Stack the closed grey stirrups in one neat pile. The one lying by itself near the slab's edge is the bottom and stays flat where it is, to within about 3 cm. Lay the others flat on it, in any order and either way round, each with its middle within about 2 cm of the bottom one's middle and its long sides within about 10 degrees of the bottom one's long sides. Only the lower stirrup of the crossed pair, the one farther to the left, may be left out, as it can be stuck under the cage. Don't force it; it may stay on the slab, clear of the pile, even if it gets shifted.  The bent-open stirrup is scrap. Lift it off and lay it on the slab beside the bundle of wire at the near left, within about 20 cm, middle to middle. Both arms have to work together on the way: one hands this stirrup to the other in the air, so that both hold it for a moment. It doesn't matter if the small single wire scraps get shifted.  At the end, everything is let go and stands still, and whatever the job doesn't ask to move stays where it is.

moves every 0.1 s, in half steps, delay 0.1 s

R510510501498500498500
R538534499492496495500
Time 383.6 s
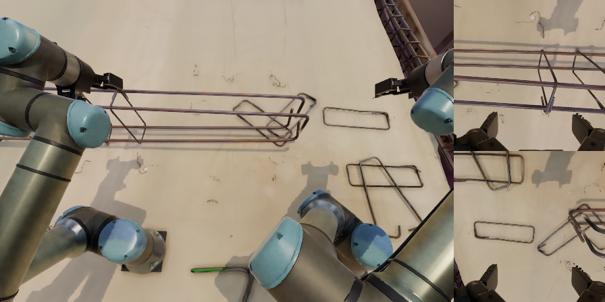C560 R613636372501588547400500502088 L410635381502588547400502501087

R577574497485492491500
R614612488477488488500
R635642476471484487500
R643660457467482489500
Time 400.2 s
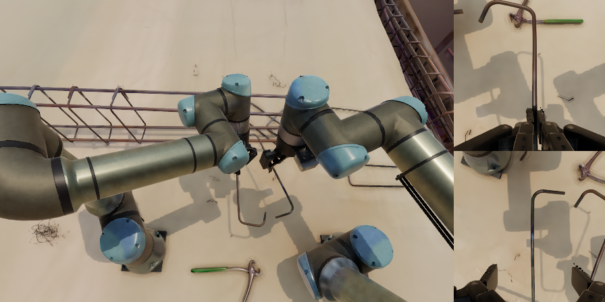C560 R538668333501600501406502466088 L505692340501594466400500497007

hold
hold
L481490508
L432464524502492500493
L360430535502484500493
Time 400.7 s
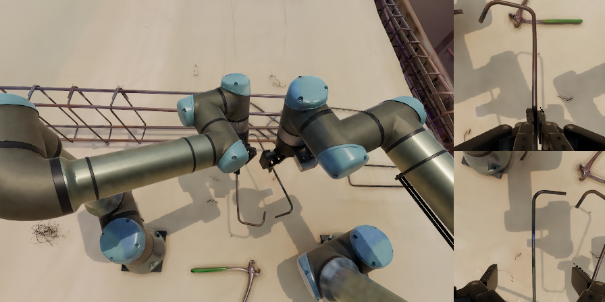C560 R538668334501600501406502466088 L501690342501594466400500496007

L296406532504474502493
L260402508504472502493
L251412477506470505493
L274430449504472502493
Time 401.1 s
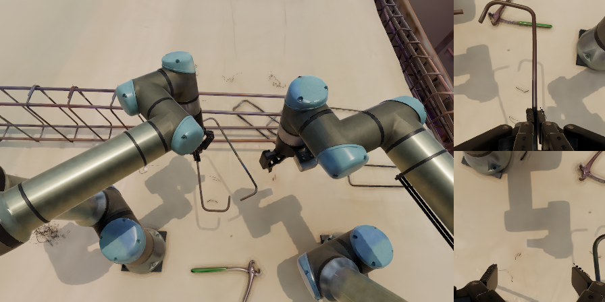C560 R538668334501600501406502466088 L461673344505595469402499480007

L319450439502476502493
L386470451502484502493
L450488475500494502493
L489498493
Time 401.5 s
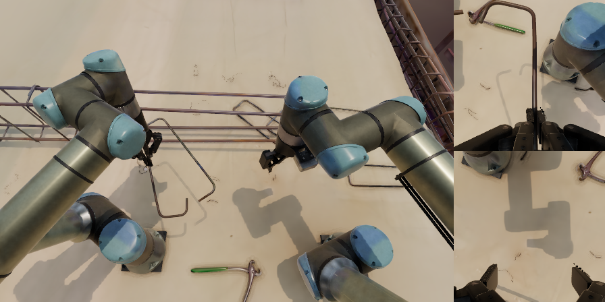C560 R538668334502600501406502466088 L437666336508595471405498468007

hold
hold
hold
L492500501500498500493
L469500507500492500493
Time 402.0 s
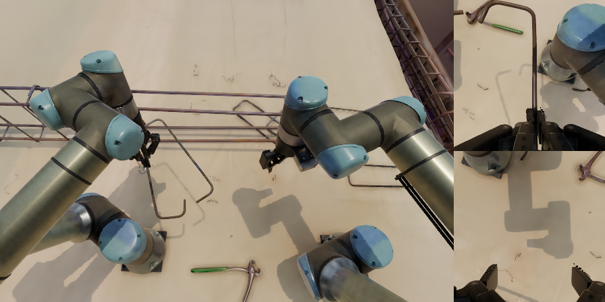C560 R538668334502600501406502466088 L436667336507595470405498469007

L436500514500486502493
L404502515498480504493
L385502508498476504493
L376502497496472502493
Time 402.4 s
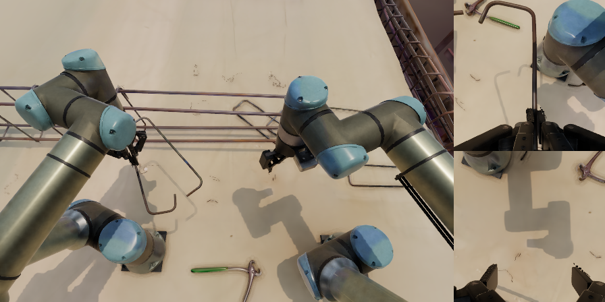C560 R538668334502600501406502466088 L422667338509595470409496458007

L379500485496474502493
L392500476496476500493
L414498474496482500493
L445498481498488500493
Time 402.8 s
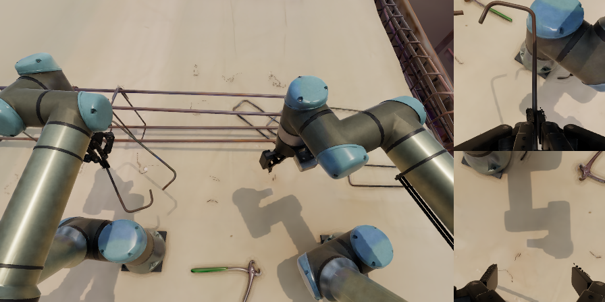C560 R538668334502600501406502466088 L402667334514594470417495445007

L475500492
L494500497
hold
hold
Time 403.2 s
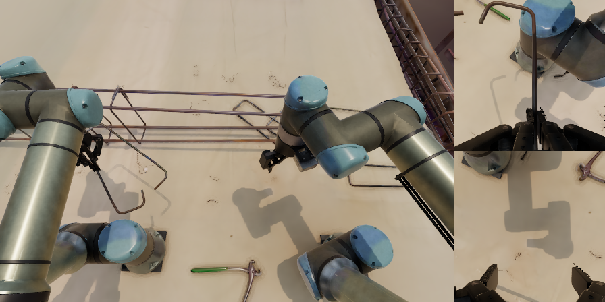C560 R538668334502600501406502466088 L399667333514594470418494443007

hold
L493502505
L472508518498496500493
L436518536498490500493
L399528549498486500493
L365542550498484500493
L338554537498482500493
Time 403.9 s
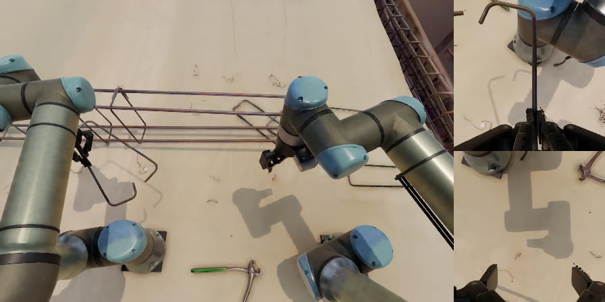C560 R538668334502600501406502466088 L383671340517594469422493437007

L316568517496482498493
L308576493496482496493
L314582471496484496493
L338578453496484496493
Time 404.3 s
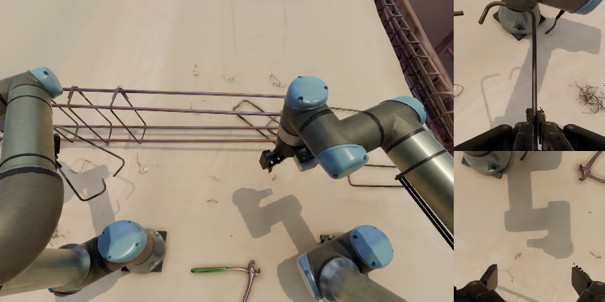C560 R538668334502600501406502466088 L350685341522593470430493429007

L372566450498488498493
L419544463498492498493
L465520483
L490504497
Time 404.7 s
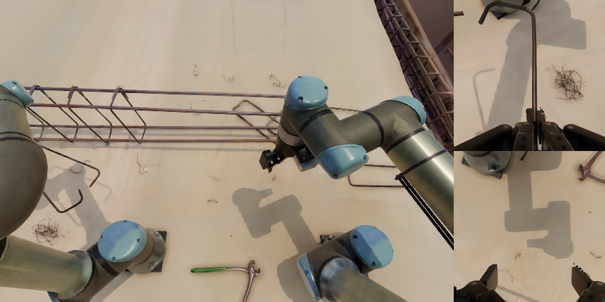C560 R538668334502600501406502466088 L332694334525592470434493425007

hold
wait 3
L500518500
L500564500
L506622497
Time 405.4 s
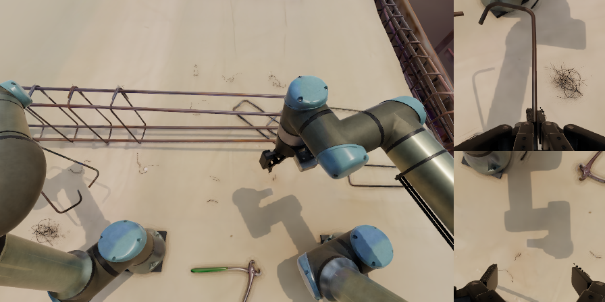C560 R538668334502600501406502466088 L332697334525592470434493425007

L515662487
L524666478
L529644472
L524598478
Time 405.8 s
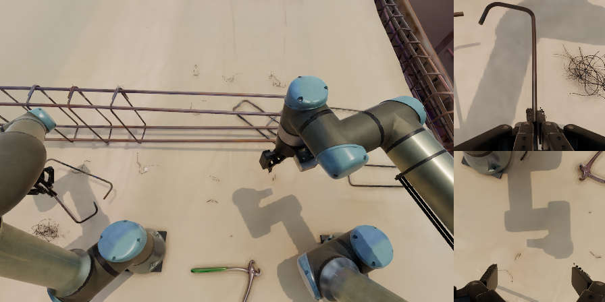C560 R538668334502600501406502466088 L335726331525592470434493425007

L515546489
L506512499
hold
hold
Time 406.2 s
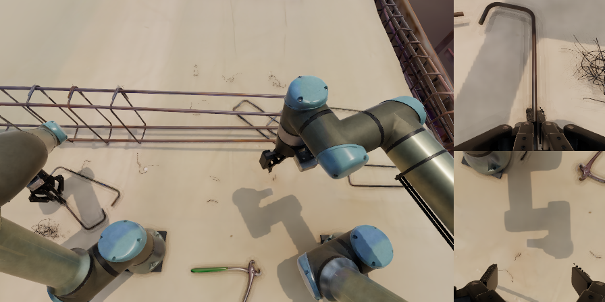C560 R538668334502600501406502466088 L337731329525592470434493425007

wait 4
L500500502500500500519
L500500502500500500519
L500500500500500500519
L500500500500500500509
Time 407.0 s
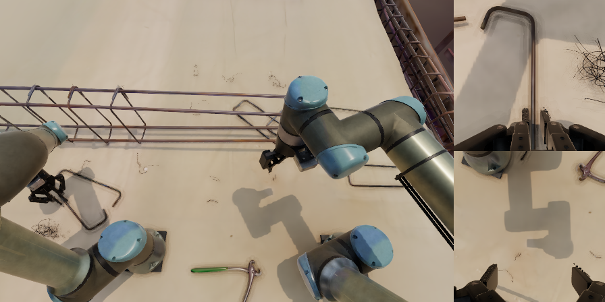C560 R538668334502600501406502466088 L337731329525592470434493425026

hold
hold
hold
hold
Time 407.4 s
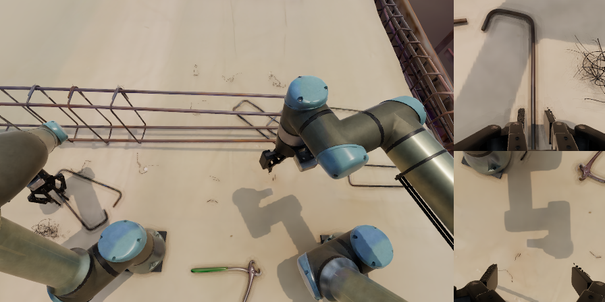C560 R538668334502600501406502466088 L337731329525592470434493425025

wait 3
L500484500
L500470500
L498430502
L498404502
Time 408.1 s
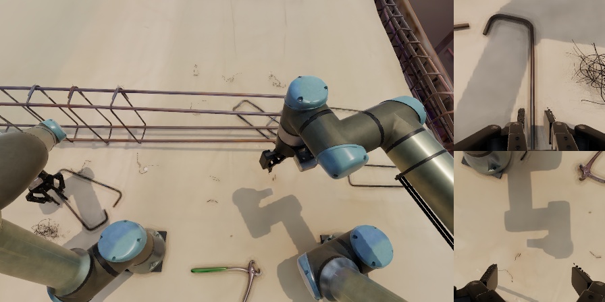C560 R538668334502600501406502466088 L337727329526592469434493425025

L498384502
L498386500
L498384500500500500540
L498384500500500500540
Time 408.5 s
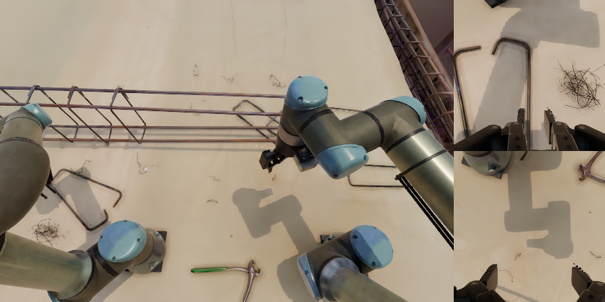C560 R538668334502600501406502466088 L337705329526592469434493425026

L498426500500500500540
L498468500502500500540
L498500498500500500536
L498500500500500500524
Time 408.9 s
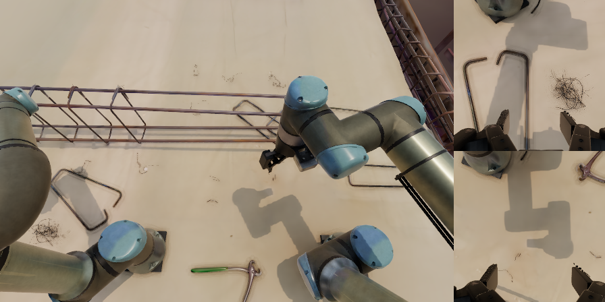C560 R538668334502600501406502466088 L337696330525592470434494425075

L500502498500500500512
L500502498
L500500498
hold
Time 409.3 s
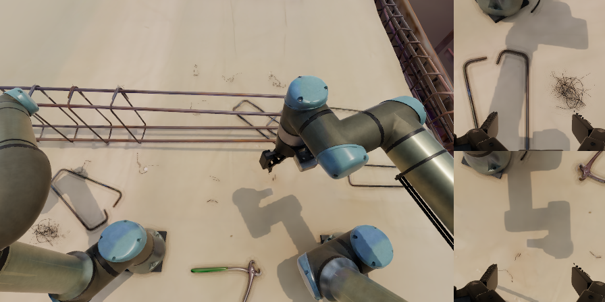C560 R538668334502600501406502466088 L337696329525592470434494425087

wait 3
R504502504
R512506517500508500500
R527512537500518502500
R545518558500530502500
R564524574500540500500
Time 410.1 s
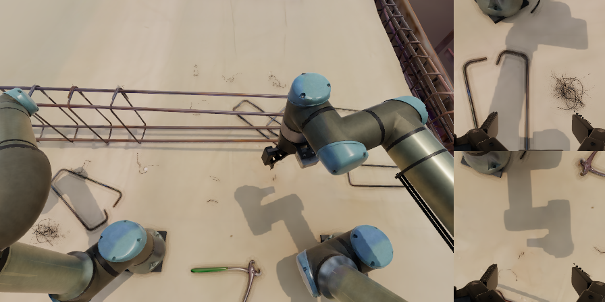C560 R542670339501600501403501474088 L337696329525592470434494425087

R583530584500548500500
R602536590500556500500
R622540591500560500500
R643544587500566500500
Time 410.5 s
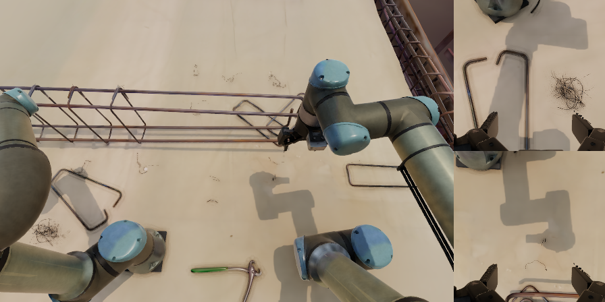C560 R559676355501600500400501507088 L337696329525592470434494425087

R662546577500570500500
R677548562500574502500
R689548545500576502500
R697550524500576500500
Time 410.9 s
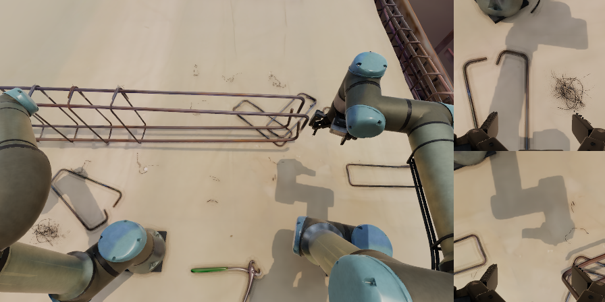C560 R591684367500600500414500550088 L337696329525592470434494425087

R699550502500576500500
R694550482500574500500
R686548463500572500500
R673546447500570500500
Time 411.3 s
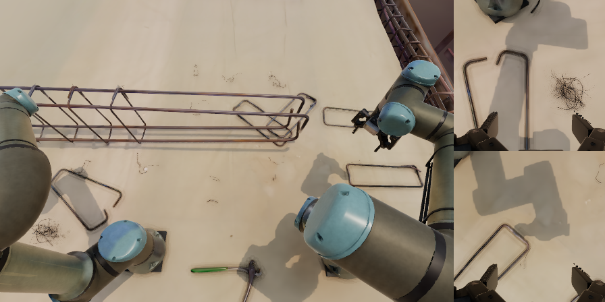C560 R626693365500600500446500584088 L337696329525592470434494425087

R659542434500566500500
R641538426502560500500
R619534424502554500500
R599530429500546500500
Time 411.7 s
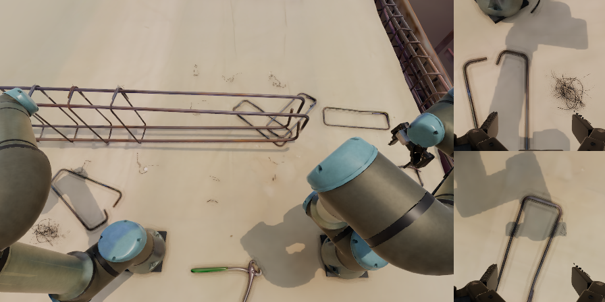C560 R653700353500600500482500598088 L337696329525592470434494425087

R576524439500538500500
R555518453500526500500
R533512469500516500500
R513506487500506500500
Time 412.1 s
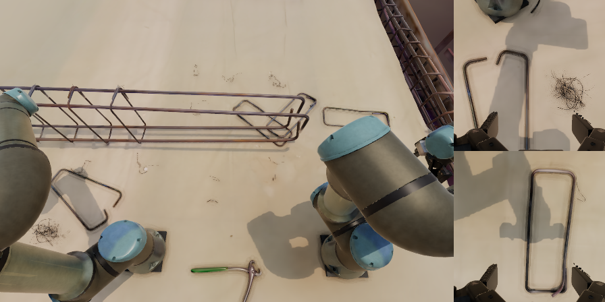C560 R664704344500600500501500600088 L337696329525592470434494425087

R504502496
hold
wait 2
R500520502500502502500
R496570504499500508500
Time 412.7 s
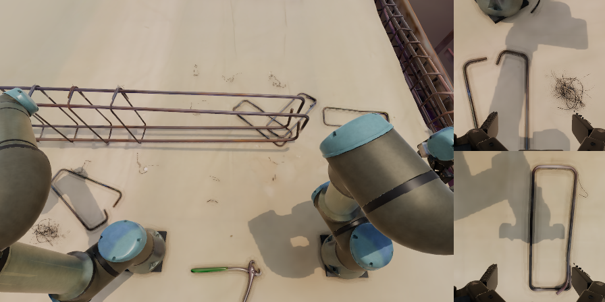C560 R664705343500600500502500600088 L337696329525592470434494425087

R484632503501500516500
R468666499500500522500
R456658494500502520500
R462610495501500514500
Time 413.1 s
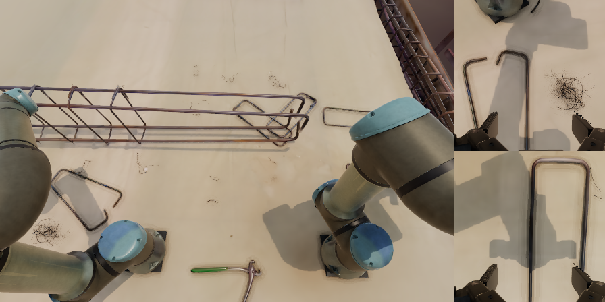C560 R660730343489599500502500600088 L337696329525592470434494425087

R478552496501500506500
R494512499
hold
hold
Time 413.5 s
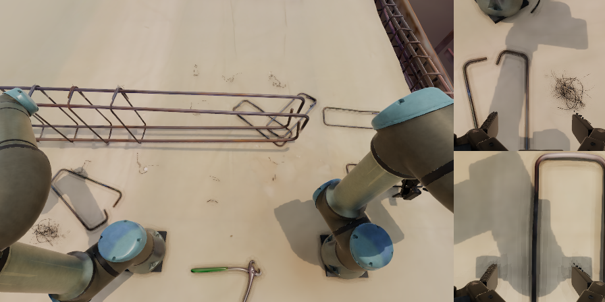C560 R657737343486599501502500600088 L337696329525592470434494425087

hold
R500500500500500500460
R500500500500500500460
R500500500500500500460
R500500500500500500460
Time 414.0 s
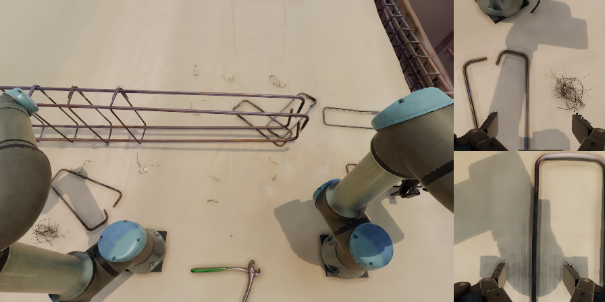C560 R657737343486599501502500600056 L337696329525592470434494425087

R500500500500500500460
R500500500500500500460
R500500500500500500463
R500500500500500500478
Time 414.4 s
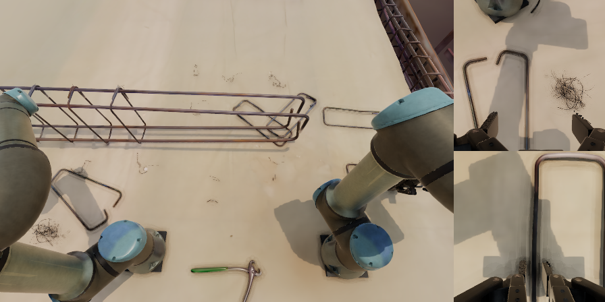C560 R657737343486599501502500600007 L337696329525592470434494425087

R500500500500500500493
R500500500500500500494
R500500500500500500494
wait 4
R500488500
R500476500
R502450500
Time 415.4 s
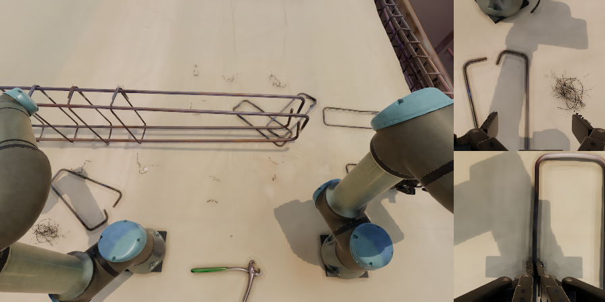C560 R657735343486599501502500600006 L337696329525592470434494425087

R504434500
R504408502
R504396502
R502428502
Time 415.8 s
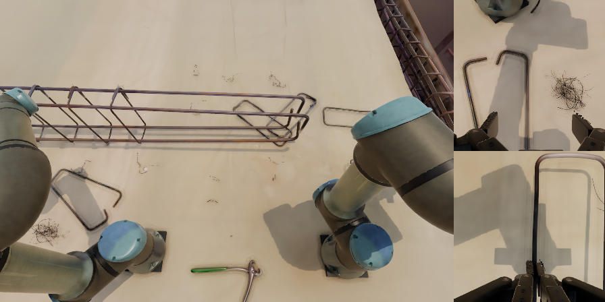C560 R657721343486599501502500600006 L337696329525592470434494425087

R502468500
hold
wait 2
R507496515
R519484556500504500494
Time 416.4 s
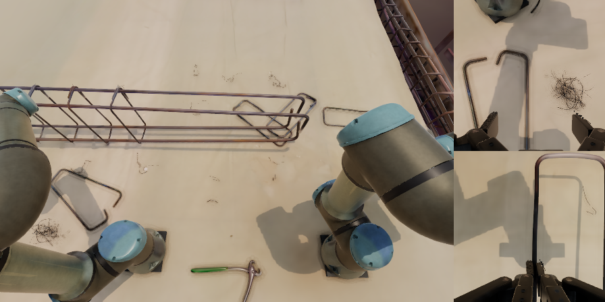C560 R657717343486599501502500600006 L337696329525592470434494425087

R532470617500508500494
R532462678500510500494
R518466725502512500494
R489474754502512502494
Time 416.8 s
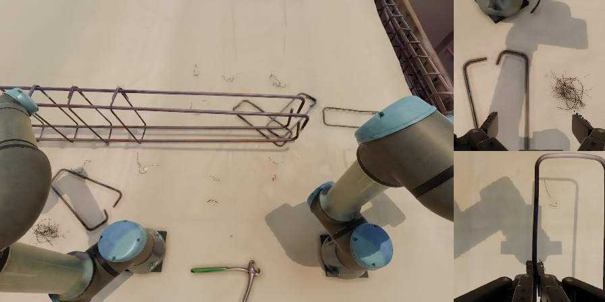C560 R663711371487599502508499600006 L337696329525592470434494425087

R458486759502512502494
R432498741500510504494
R426506696500510504494
R440508625500508502494
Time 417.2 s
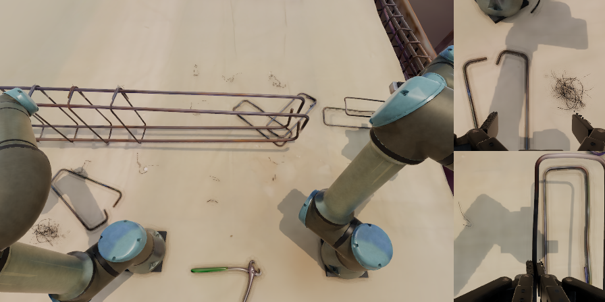C560 R653709415485599503515499599006 L337696329525592470434494425087

R471506556
R493502513
hold
hold
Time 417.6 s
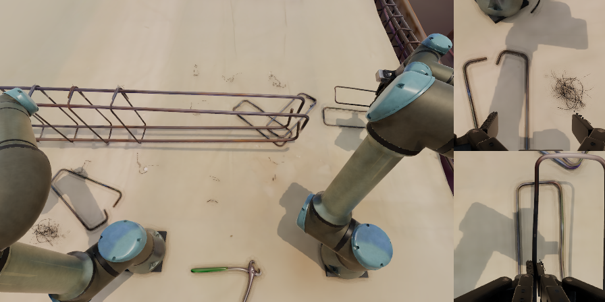C560 R649710422485599504517499599006 L337696329525592470434494425087

hold
R496534496
R482606480
R463666461
R460652456
R474580474
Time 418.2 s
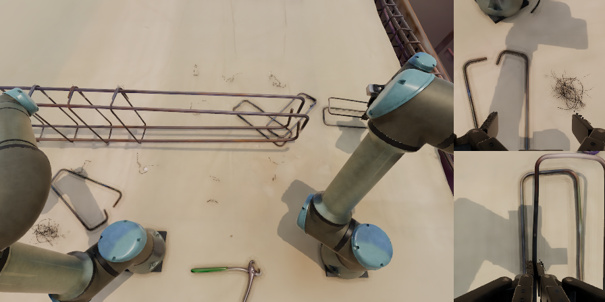C560 R645732416485599504517499599006 L337696329525592470434494425087

R491522491
hold
hold
hold
R500500500500500502520
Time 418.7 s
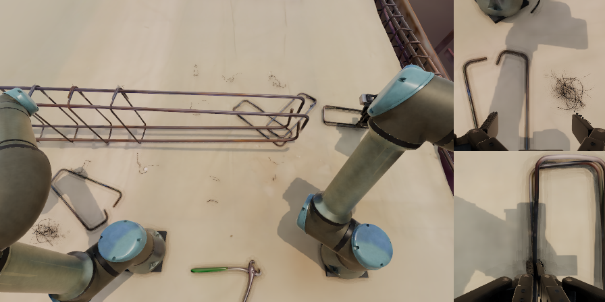C560 R643735415485599504517499599006 L337696329525592470434494425087

R500500500500500502520
R500500500500500500520
R502500500500500500510
hold
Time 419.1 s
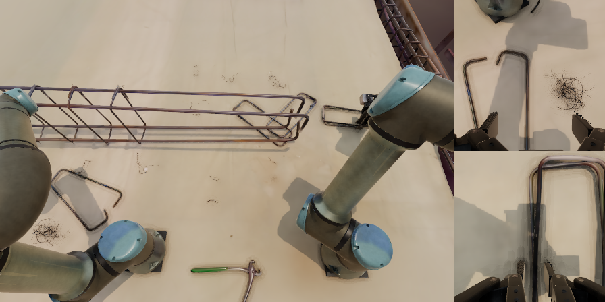C560 R643735415485599504517499599026 L337696329525592470434494425087

hold
hold
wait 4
R500484500
R500470500
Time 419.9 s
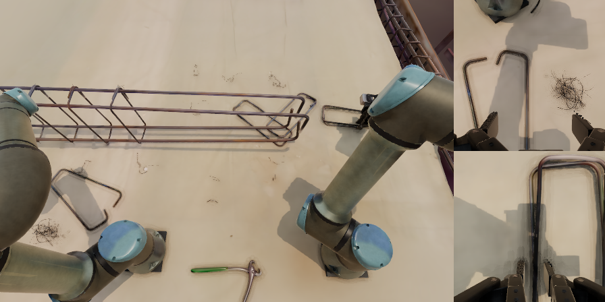C560 R643735415484599503517499599026 L337696329525592470434494425087

R500430500500500498540
R500400500500500498540
R500378500500500498540
R500380502500500500540
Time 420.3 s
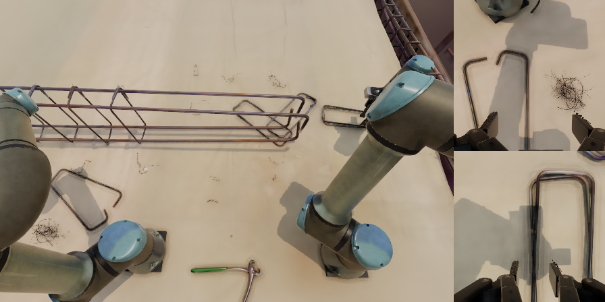C560 R644720415484599503517499599052 L337696329525592470434494425087

R500424502500500500536
R500464502502500500524
R498498500500500500512
hold
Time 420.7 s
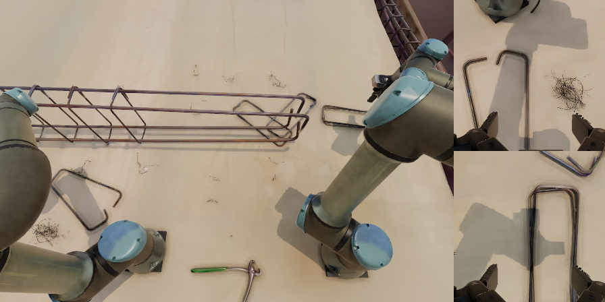C560 R644710415484599504517499599088 L337696329525592470434494425087

hold
hold
hold
R491500507500494500500
R467498527500476502500
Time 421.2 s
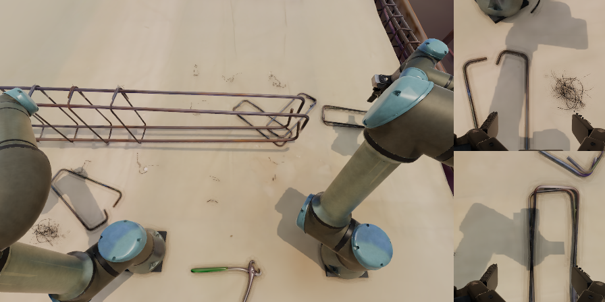C560 R643710416484599503516499599088 L337696329525592470434494425087

R431494556498450504500
R392492581497428506500
R363492592495414506500
R345494590495408508500
